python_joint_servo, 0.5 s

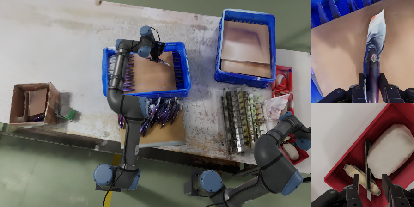R joints -141 -118 -93 -60 90 56, 293 -883 92, 0 1 -100, -95 31 0, 35. L joints -94 -154 -24 -94 75 100, 846 45 114, -6 -25 -97, -97 25 0, 24. Camera -122 2 1629, 38 2 -93, 6 -100 0
right.servo_j([-2.469, -2.052, -1.618, -1.043, 1.575, 0.975])
right.gripper.move(0.035)
left.servo_j([-1.638, -2.690, -0.426, -1.643, 1.313, 1.739])
left.gripper.move(0.024)

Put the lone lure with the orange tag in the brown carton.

left.servo_j([-1.638, -2.696, -0.359, -1.704, 1.313, 1.739])
left.gripper.move(0.000)
